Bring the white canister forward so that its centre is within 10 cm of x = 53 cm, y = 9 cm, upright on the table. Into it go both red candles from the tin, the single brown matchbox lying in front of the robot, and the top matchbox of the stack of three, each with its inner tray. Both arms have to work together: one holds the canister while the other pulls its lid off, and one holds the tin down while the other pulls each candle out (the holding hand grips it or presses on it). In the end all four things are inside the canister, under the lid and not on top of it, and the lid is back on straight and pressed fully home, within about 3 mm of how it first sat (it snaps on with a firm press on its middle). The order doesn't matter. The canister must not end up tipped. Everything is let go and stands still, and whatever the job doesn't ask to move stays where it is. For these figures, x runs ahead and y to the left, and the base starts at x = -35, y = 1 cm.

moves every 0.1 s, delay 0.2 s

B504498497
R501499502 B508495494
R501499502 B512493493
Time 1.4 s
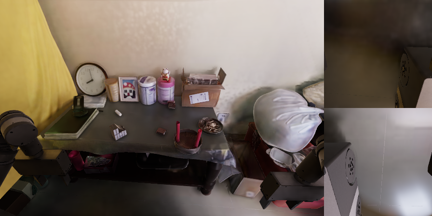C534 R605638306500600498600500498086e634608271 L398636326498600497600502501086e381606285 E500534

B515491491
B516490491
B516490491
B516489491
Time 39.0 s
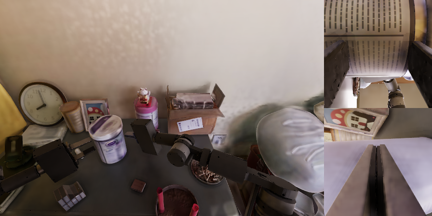C534 R456622370417533545529594484000e573595292 L424617351577498564499400499048e348557281 E500534

L499490501
L499492500499500501500
L500492500
L500491501
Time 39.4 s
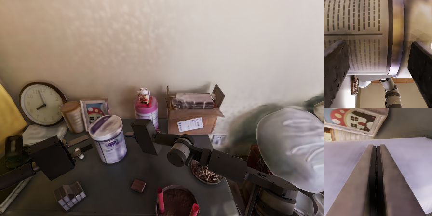C534 R456622370417534545529594484000e573595292 L424613350577500564500400499048e346552278 E500534

L500493500500500501500
L500494500
L500494501499500501500
L500495500
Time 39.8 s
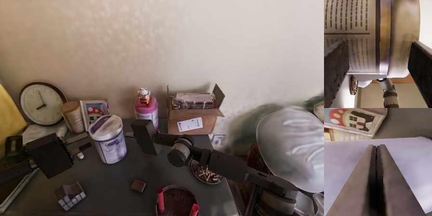C534 R456623370418534545530594483000e573594292 L424610350577501564501400500048e345549276 E500534

L500495500
L500496500
L500496501500500501500
L500497501
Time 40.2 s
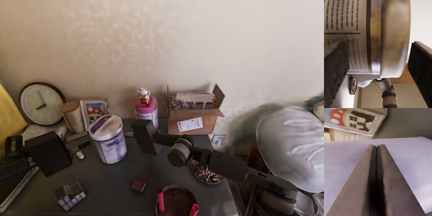C534 R456623370418534545530594483000e573594292 L424607350577502564502400501048e345547275 E500534

L500497500
L500497500
L500497500
L500498500
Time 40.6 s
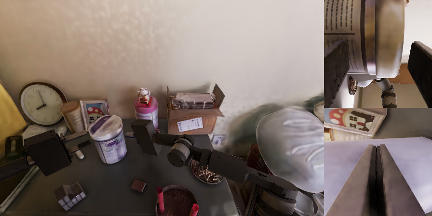C534 R456623370418534545530594483000e573594292 L424606350577503564503400501048e345545275 E500534

L500498500499500501500
L500497500
L500497501
L500498500
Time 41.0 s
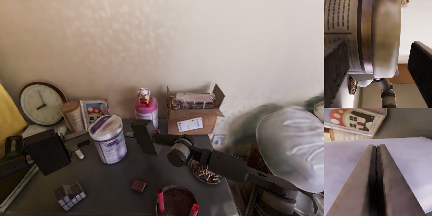C534 R456623370418534545530594484000e573594292 L424605350577504564504400502048e345544274 E500534

L500498500
L500497500
L500497500
L500498501
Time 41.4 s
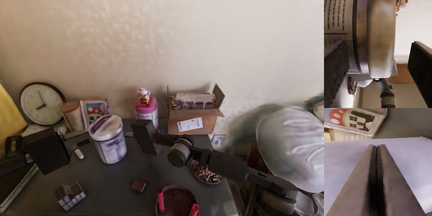C534 R456623370418534545530594484000e573594292 L424604350577504564504400502048e345543274 E500534

hold
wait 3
L502499503e502498501
L507498508e506497506
L509499509e507498507
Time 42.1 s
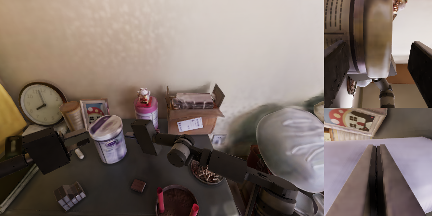C534 R456623370418534545530594484000e573594292 L424604350577504564504400502048e345543274 E500534

L505500504e503499503
hold
hold
hold
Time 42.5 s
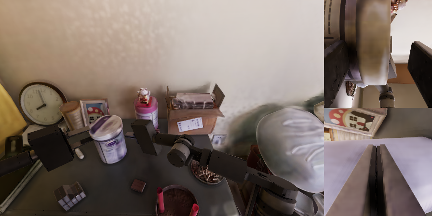C534 R456623370418534545530594484000e573594292 L427603352577504563504400502048e346542276 E500534

hold
L500500500499500500460
L500500500499500500460
L500500501500500501475
L500500500500500500477
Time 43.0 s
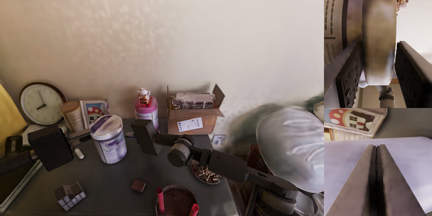C534 R456623370418534545530594484000e573594292 L426603353577505564504400503024e346542276 E500534

L500500500500500500477
L500500500500500500477
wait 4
L500500500500500500519
L500500500500500500519
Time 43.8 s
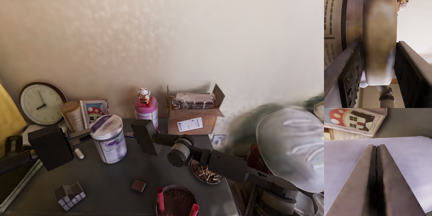C534 R456623370418534545530594484000e573594292 L427603353577505563504400503024e347542276 E500534

L500500500500500500511
hold
hold
hold
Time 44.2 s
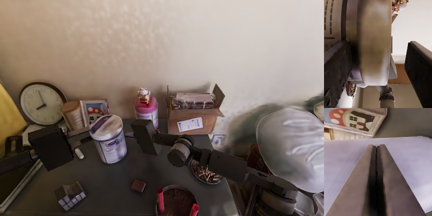C534 R456623370418534545530594484000e573594292 L427603353577505563504400503042e347542276 E500534

hold
hold
hold
hold
Le500500500
L501500501e501500501
Le501500501
Le500500500
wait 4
L500500500500500500460
L500500500500500500460
L500500501500500500477
L500500500500500500477
L500500500500500500477
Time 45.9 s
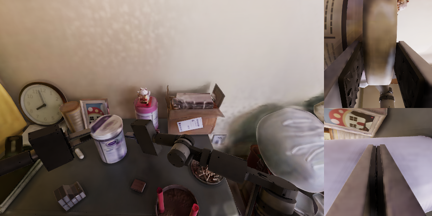C534 R456623370418534545530594484000e573594292 L427603353577505563504400503023e347542276 E500534

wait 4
L500495500
L500491500
L500489500
L500490500
L500489500501500499490
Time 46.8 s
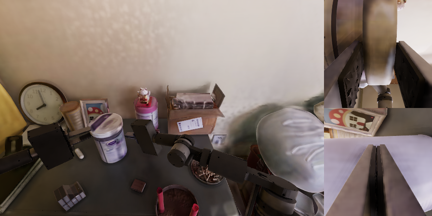C534 R456623370418534545530594483000e573594292 L427601353577505564504400503024e347540275 E500534

L500489500502500498490
L500489500502500497490
L500490500502500497490
L500494501
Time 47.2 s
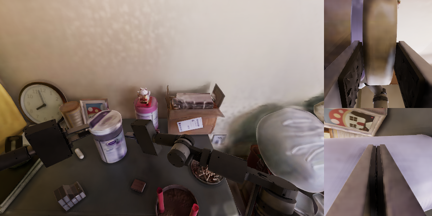C534 R456623370418534545530594483000e573594292 L426597353577503564503400502024e346539273 E500534

hold
hold
hold
L500501497501500499490e498504499
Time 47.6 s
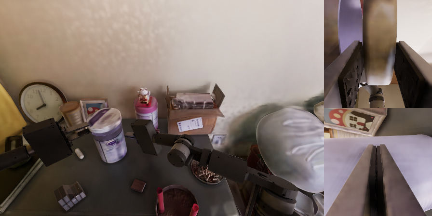C534 R456623370418534545530594483000e573594292 L426595353577501564501400500024e345540273 E500534

L500503488504501496490e494515498
L497505478507501493490e489528496
L491506469509499490490e485537491
L483505462511496487490e483544485
L473503458512492487490e483546478
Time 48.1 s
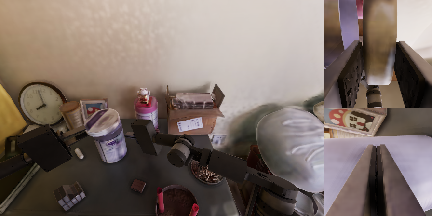C534 R456623370418534545530594483000e573594292 L426596347577489563493401492024e342548271 E500534

L463502455513488489490e483543470
L456500454513485490490e485538466
L454499456511484493490e488530464
L458498461509484496490e491521466
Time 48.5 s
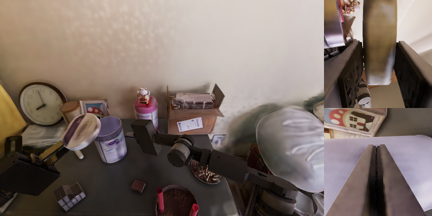C534 R456623370418534545530594484000e573594292 L413596329564464568479407470024e335565261 E500534

L467497469507487497490e494514474
L480499480504492498490e497508484
L492500492501497500490e499503494
L498501499
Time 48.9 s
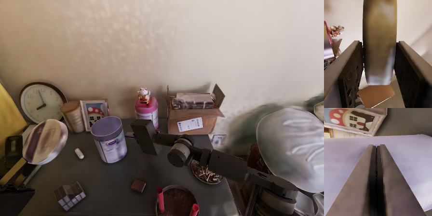C534 R456623370418534545530594484000e573594292 L398595314547451573482413454024e332573249 E500534

hold
hold
hold
L500507498499499500490e502502506
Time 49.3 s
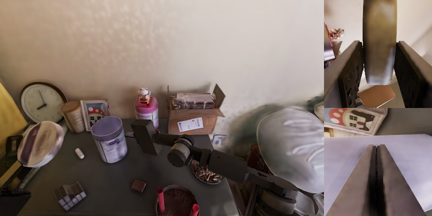C534 R456623370418534545530594484000e573594292 L397595312546452574482413454024e331574249 E500534

L498525493493498501490e503506509
L496548484485497503490e504511509
L494563475481496505490e506517509
L494570465478496507490e508523508
L494570456478497508490e509526505
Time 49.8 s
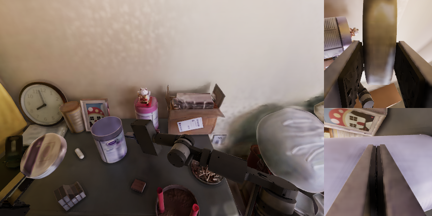C534 R456623370418534545530594484000e573594292 L396608308545463581487407465024e333577252 E500534

L495560454480498507490e509527502
L496545459484498506490e508523500
L498530472490499506476e505515498
L500511489496500502490e502506499
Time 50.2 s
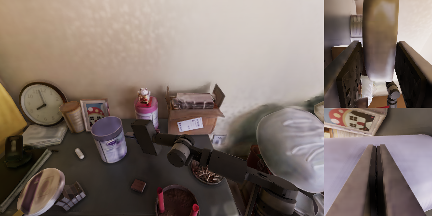C534 R456623370418534545530594484000e573594292 L393634291543492590496400493017e336586254 E500534

L500502498
hold
hold
hold
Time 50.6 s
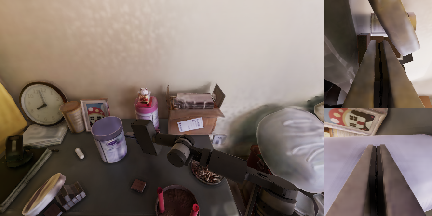C534 R456623370418534545530594484000e573594292 L393640285543500590501400500000e337590253 E500534

hold
hold
hold
hold
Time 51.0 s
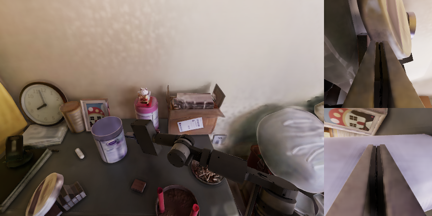C534 R456623370418534545530594484000e573594292 L393640285543500590501400500000e337590253 E500534

hold
hold
hold
hold
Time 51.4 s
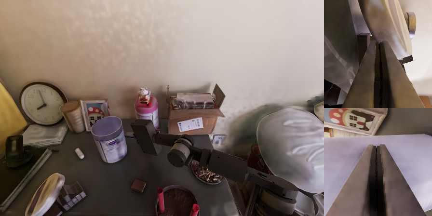C534 R456623370418534545530594484000e573594292 L393640285543500590501400500000e337590253 E500534

L500499501500498493540
L501499502501495487540
L501501500500496491523
L501501500500497492500
L501499502500495489500
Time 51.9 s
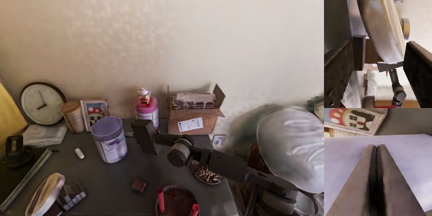C534 R456623370418534545530594484000e573594292 L393640286539495592490400499040e340595254 E500534

L501500501500496491500
L501501500500496490500
L501500501501495487500
L501500501500497491500e503508492
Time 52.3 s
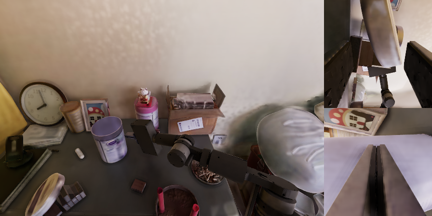C534 R456623370418534545530594484000e573594292 L393639287533490594476403498041e344600254 E500534

L501500501500496491500e501506490
L500500501500495488500
L500501500500496491500
L501500501500496491500
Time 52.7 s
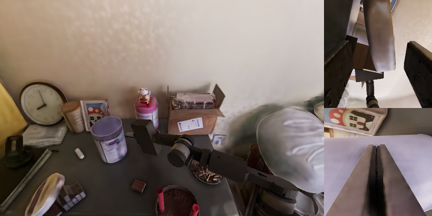C534 R456623370418534545530594484000e573594292 L393639287524484596461408495041e346605252 E500534

L501500502501495488500e506510491
L501500501501496491500e502506488
L500501499500499497500
hold
